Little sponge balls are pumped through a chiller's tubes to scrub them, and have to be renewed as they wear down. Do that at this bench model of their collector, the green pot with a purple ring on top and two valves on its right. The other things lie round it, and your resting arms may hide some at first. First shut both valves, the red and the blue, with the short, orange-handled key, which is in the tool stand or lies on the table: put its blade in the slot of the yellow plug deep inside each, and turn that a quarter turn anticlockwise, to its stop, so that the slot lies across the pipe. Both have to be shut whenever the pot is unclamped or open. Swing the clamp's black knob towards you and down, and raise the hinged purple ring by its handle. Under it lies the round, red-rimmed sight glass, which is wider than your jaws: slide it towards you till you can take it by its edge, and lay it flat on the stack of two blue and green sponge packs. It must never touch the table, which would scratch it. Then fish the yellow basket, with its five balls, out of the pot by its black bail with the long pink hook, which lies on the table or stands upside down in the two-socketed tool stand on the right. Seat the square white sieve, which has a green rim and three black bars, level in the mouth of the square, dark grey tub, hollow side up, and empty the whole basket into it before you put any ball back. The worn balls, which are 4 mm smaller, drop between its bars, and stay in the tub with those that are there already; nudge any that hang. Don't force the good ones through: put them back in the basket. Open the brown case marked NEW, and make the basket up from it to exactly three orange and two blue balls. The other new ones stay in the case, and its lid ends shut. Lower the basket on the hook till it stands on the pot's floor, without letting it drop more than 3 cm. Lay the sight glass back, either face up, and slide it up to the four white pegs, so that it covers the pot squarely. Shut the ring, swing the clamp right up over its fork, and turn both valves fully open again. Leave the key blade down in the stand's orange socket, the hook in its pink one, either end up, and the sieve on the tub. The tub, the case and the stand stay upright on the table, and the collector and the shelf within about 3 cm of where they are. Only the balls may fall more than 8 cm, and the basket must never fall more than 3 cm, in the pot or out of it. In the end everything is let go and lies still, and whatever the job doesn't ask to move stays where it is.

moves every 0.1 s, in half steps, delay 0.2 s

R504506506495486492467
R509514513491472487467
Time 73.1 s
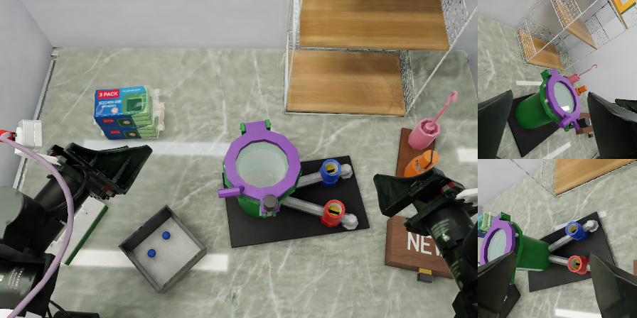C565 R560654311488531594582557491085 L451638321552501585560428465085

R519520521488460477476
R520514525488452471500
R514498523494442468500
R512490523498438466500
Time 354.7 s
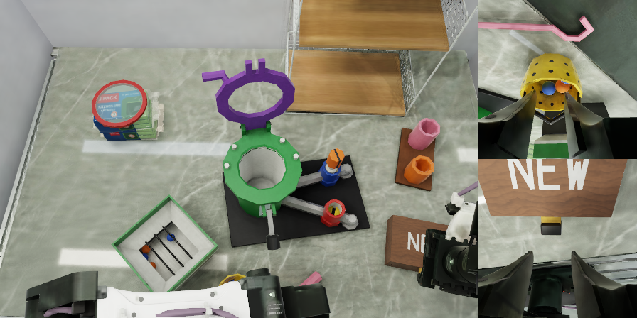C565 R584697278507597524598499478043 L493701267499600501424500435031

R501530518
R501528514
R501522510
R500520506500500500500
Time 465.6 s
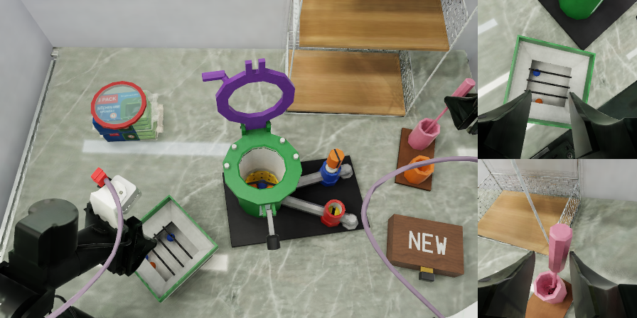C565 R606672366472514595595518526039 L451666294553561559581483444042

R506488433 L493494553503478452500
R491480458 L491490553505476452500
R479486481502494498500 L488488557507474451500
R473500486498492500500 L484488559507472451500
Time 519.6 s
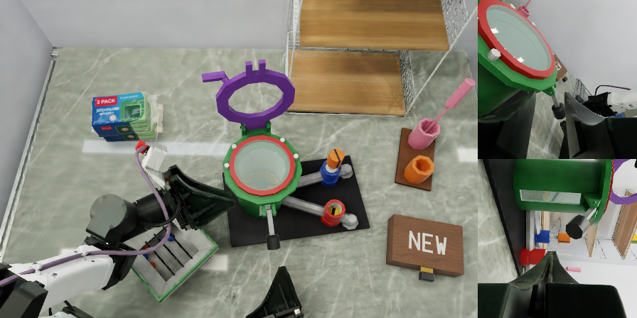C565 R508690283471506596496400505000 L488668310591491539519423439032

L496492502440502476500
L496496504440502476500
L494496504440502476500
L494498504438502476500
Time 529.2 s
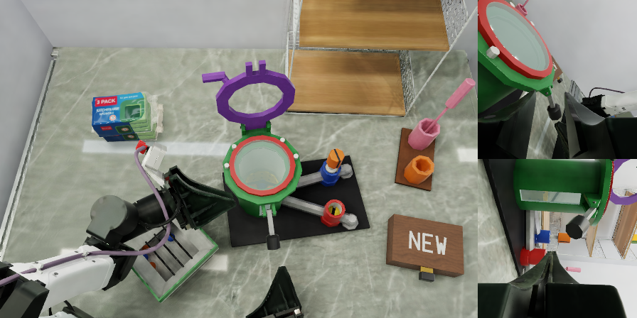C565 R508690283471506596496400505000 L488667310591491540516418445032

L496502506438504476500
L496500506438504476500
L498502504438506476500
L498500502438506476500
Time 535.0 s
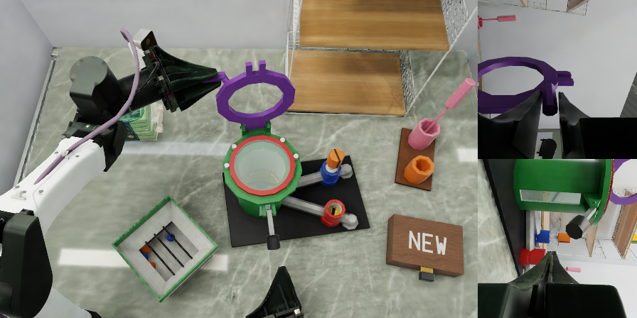C565 R508690283471506596496400505000 L483634353591495542489401512018

L500500496500500500494
L500500498500500500494
L500502498500500500494
L500502498500500500504
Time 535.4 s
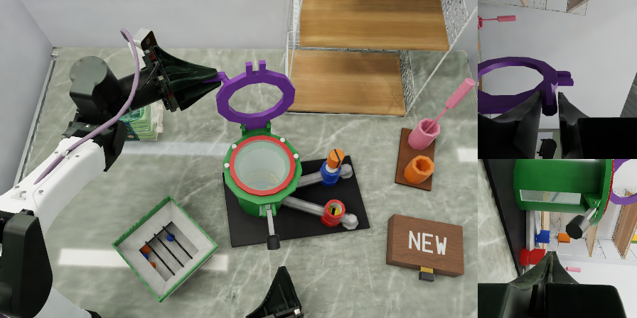C565 R508690283471506596496400505000 L483634353591495542489401512017

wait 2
L502500472514498505500
L504498446527496510500
L507502417541494513500
L510508403545494517500
L507510425533498514500
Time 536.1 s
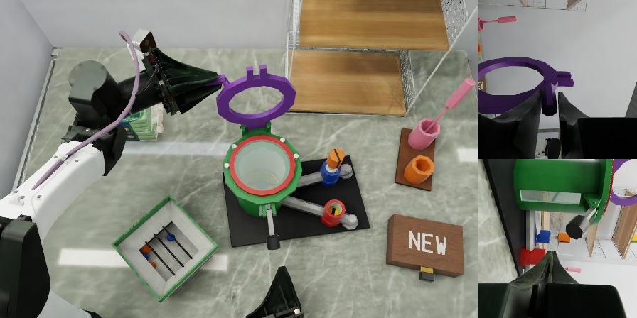C565 R508690283471506596496400505000 L483633350590494542491400504017

L505520429531498514500
L507526425535498516500
L506524435527498512500
L505534429531500514500
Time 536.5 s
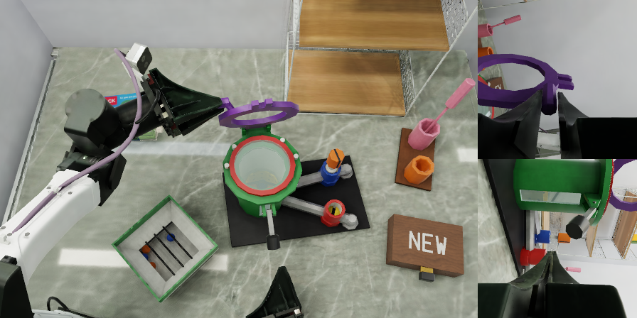C565 R508690283471506596496400505000 L485634338590491544499401483016

L506538431535498516500
L504534444529500512500
L504544442531498514500
L504550446535496514500
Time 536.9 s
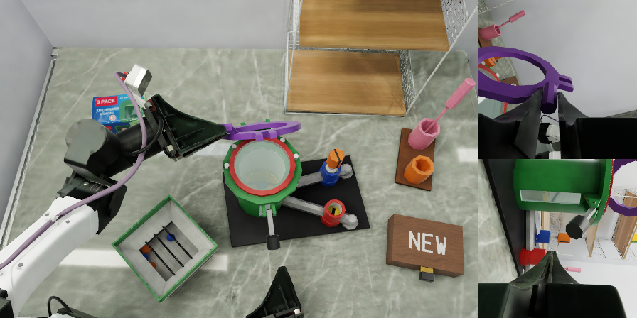C565 R508690283471506596496400505000 L486638328590490543505406467016

L503544454531496512500
L503556454531496514500
L503556458535496514500
L502550464531496512500
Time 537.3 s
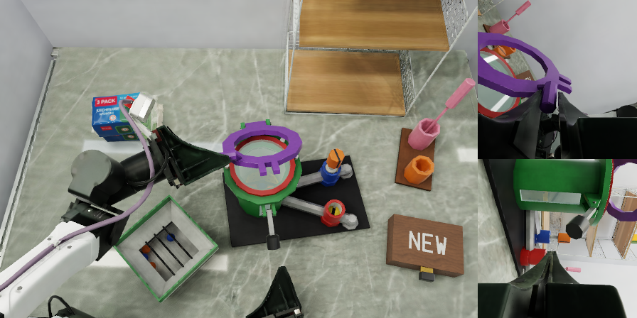C565 R508690283471506596496400505000 L487645319591489541511412453017

L502554468531496512500
L501546478531496510500
L501536482525498508500
L499538486523498509500
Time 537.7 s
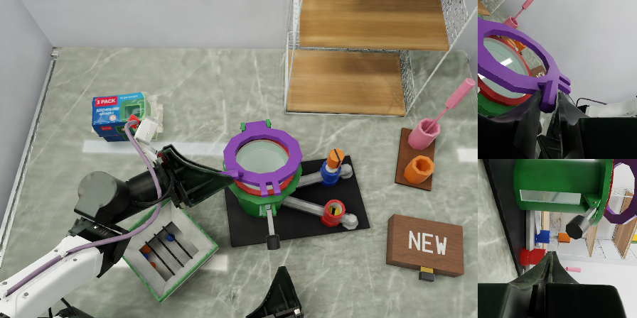C565 R508690283471506596496400505000 L487654314591489540516420442018

L499538488520498507500
L499536490516498507500
L499534492512498507500
L499532492506500506500
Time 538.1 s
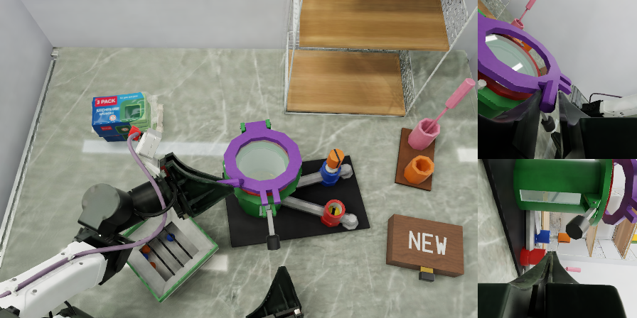C565 R508690283471506596496400505000 L488658312591488540519428433018

L500534494505500508500
L500536494503500508500
L500538494499500508500
L500542494499500508500
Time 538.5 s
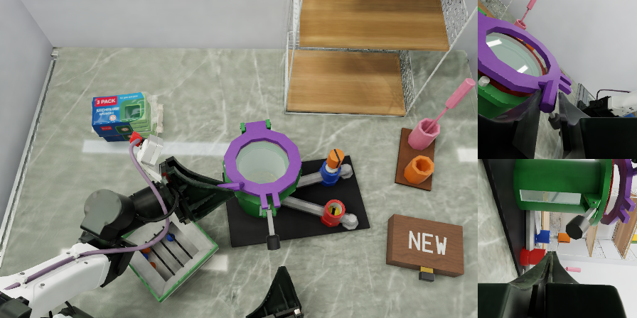C565 R508690283471506596496400505000 L488660312591487539520432429018

L500542494497500508500
L500540494495500508500
L500534496493498509500
L500532496490498507500
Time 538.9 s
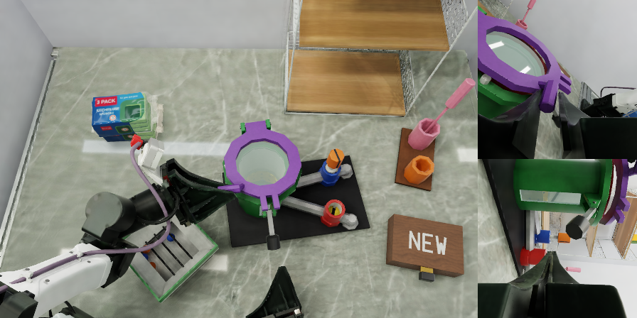C565 R508690283471506596496400505000 L488662311591486539521435427018

L500532496490498507500
L500532496490498507500
L500530496490500507500
L500526498490500505500
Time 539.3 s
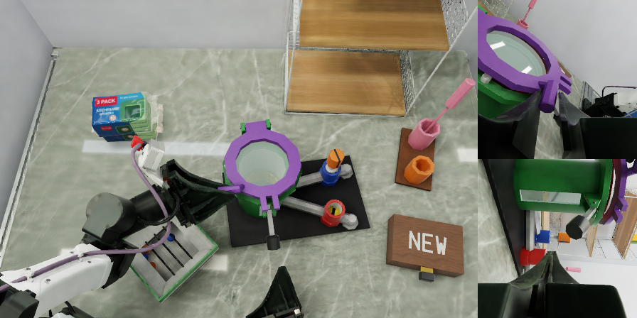C565 R508690283471506596496400505000 L488663311591487539522436427018

L500520498490500505500
L500516498492500503500
L500516498492500503500
R497504518 L500510498494500502514
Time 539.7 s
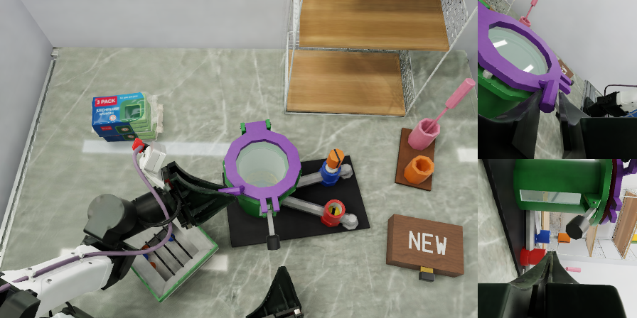C565 R508690283471506596496400505000 L488664311591488539523436427018

R492506537 L500506500496500500514
R492506533 L500502496500504500512
R494502524 L502472500512506495500
R493494509 L489458493517506491500
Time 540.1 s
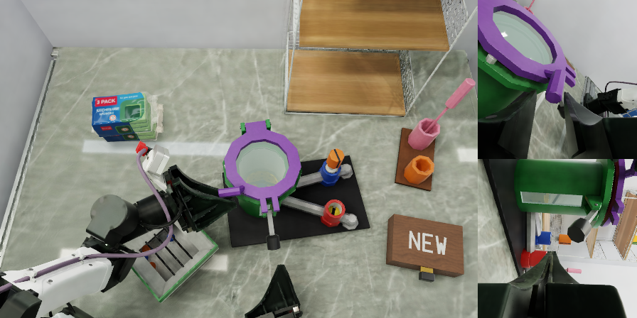C565 R508692286472507596494400506000 L488669310592494540525431432031

R492496505 L473456486521506491500
R496498504 L461456487521502491500
R498498504 L455450491521498489500
L462442496523498486500
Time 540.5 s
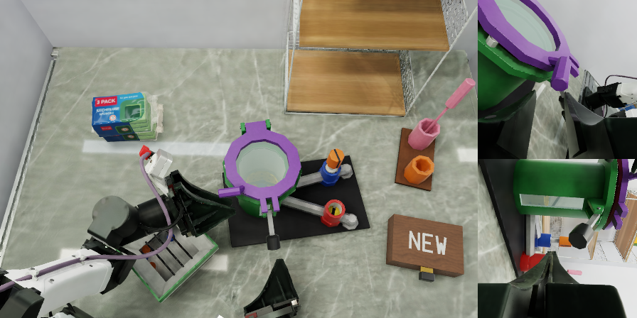C565 R507691287471507595496400506000 L487672307593496537524430433031

L468446498521498489500
L474450502521498489500
L476448502521498489500
L476448502521498489500
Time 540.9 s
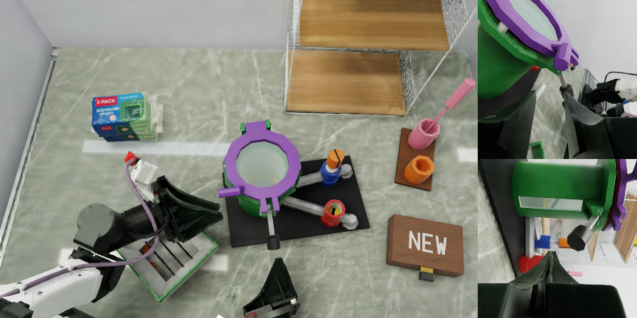C565 R507691287470506595496400506000 L481672306592496539525430433031

L476448502523498488500
L478446503523498488500
L484444505523500490500
L490444505525500490500
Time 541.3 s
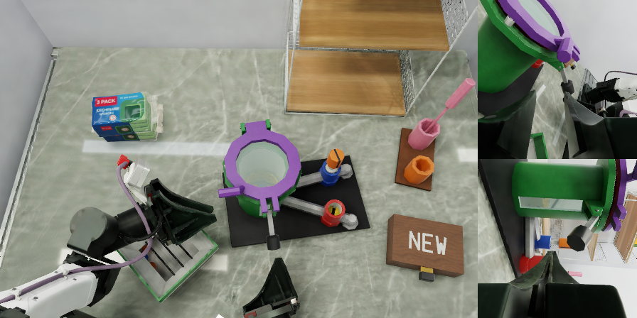C565 R507691287470506595496400506000 L478673305592496540526429434031

L492442507525500490500
L494448506523500490500
L495448508523498490500
L495448508523498490500
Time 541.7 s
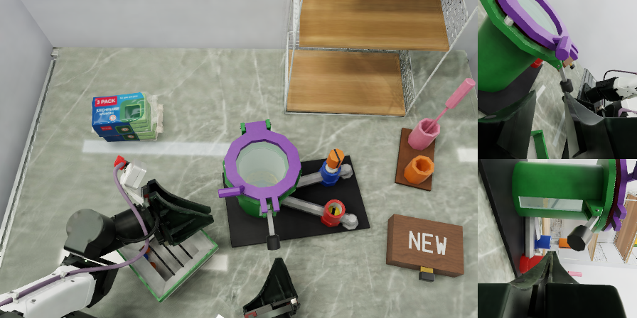C565 R507691287470506595496400506000 L477672305592495540525430434031

L495450508521498491500
L497456508520500493500
L498466506514500495500
L502478506510500497500
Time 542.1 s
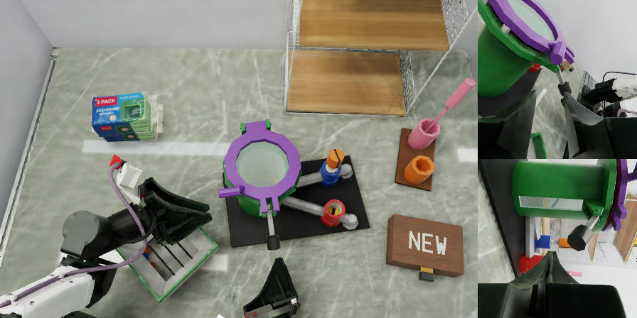C565 R507691287470506595496400506000 L477669305591491540524432431031

L502486504506500498500
L502494504
hold
L502506502
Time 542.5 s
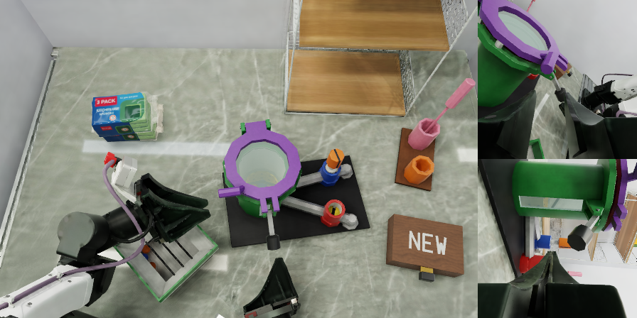C565 R507691287470506595496400506000 L476665305591487539522436426031

L502508502
L500508502
L500506502
hold
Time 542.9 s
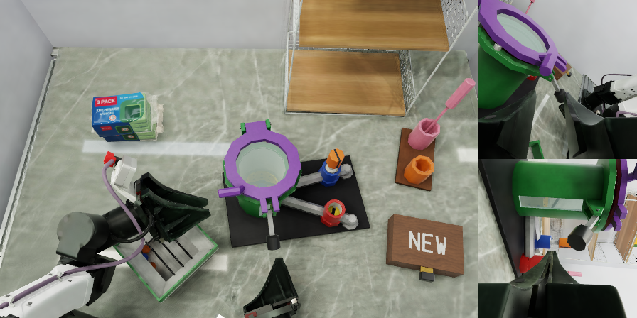C565 R507691287470506595496400506000 L477665306591487539522436426031

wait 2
R493500512498498502500
R484498527498494504500
R491500541498498498500
R493500545500502496500
R492482525
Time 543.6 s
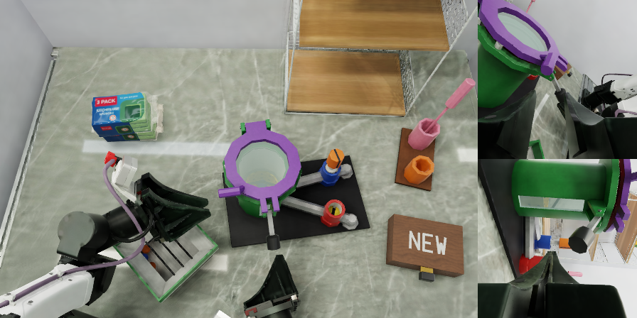C565 R508692290471507596495400506000 L477665306591487539522436426031

R486466505
R479446489500494504500
R479430483501494508500
R479424483501494508500
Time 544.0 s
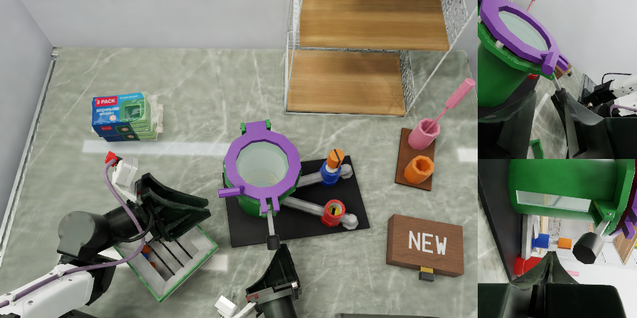C565 R510692294475509596490401507000 L477666306591488539522435427031

R479428485500494504500
R476428494498494506500
R472422498499494510500
R468418506499492514500
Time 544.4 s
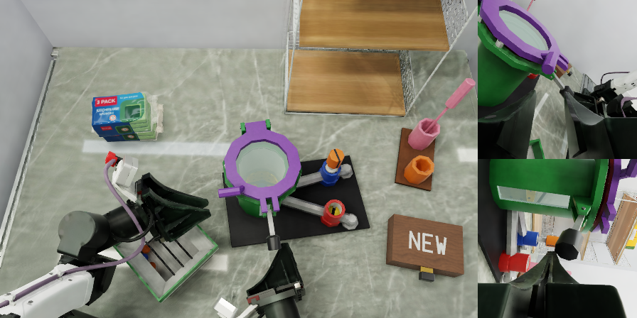C565 R510684293474509596488401506000 L477666306591488539522435427031

R467422512499490514500
R473428522499492510500
R478428532499496510500
R478434533501496512500
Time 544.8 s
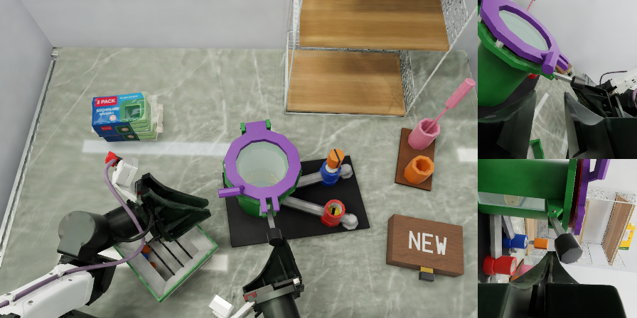C565 R508675294472509596492401507000 L477666306591488539522435427031

R478438532501496512500
R478452526501494510500
R475456520501492510500
R475458514501490512500
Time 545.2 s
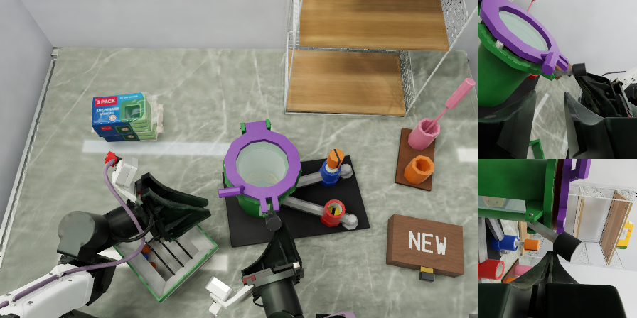C565 R508669299475509596492401507000 L477666306591488539522435427031

R477458514503492514500
R479458513503492514500
R479456515503494516500
R479456511503494516500
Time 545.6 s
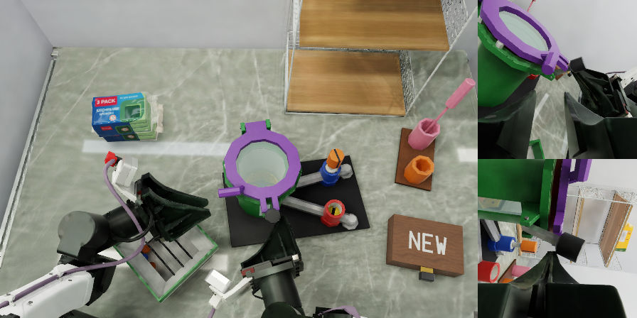C565 R508669302475510596490401508000 L477666306591488539522435427031

R478458505503494518500
R478460501503494516500
R478460501503492516500
R478460501503492516500
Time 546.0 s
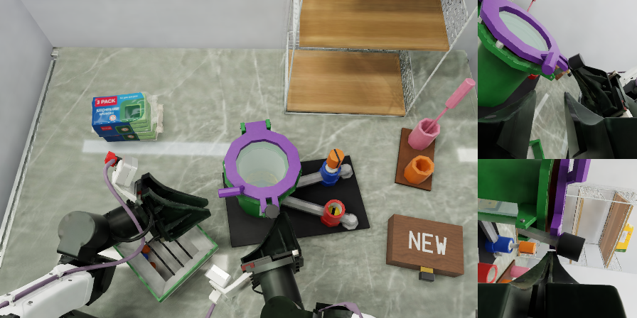C565 R508668303475510596490401508000 L477666306591488539522435427031

R478460501503492516500
R478462499503494516500
R482470499503494514500
R490486499501496508500
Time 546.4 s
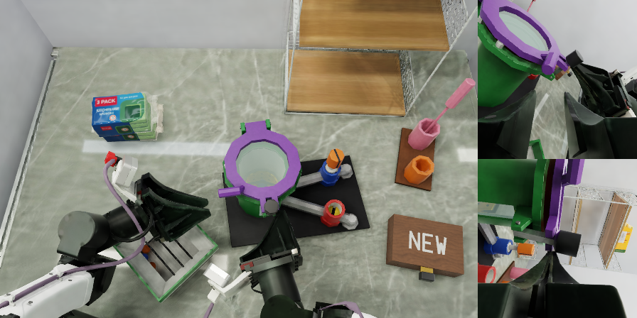C565 R507665303474509596494400507000 L477666306591488539522435427031

R494498498
R494500498
R494500498
R496488470496494498540
R498476444492492497540
R501478448492494497540
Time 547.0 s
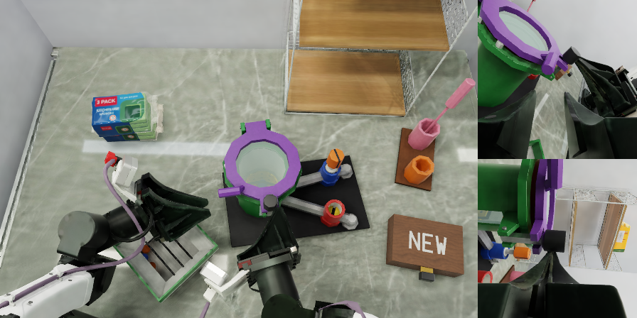C565 R506663303473508596496400507005 L477666306591488539522435427031

R521452477484502497515
R543442515473514492511
R559446538459520491505
R571462545450520495500
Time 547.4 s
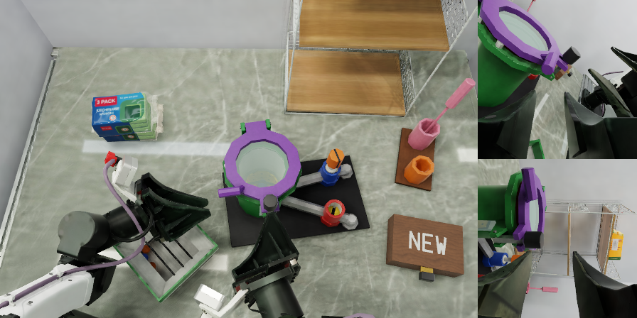C565 R502653296463509592502401510049 L477666306591488539522435427031

R575528545441518492500
R573586543435516484500
R569612540433514486500
R564608536431514492500
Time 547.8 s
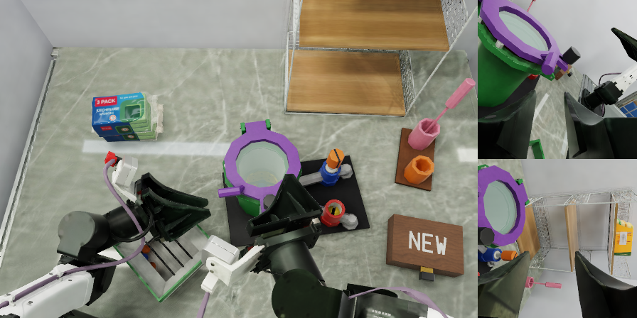C565 R508637304466522592514405528052 L477666306591488539522435427031

R558598534434514500500
R554592533434514504500
R550588531434512506500
R550586531434512506500
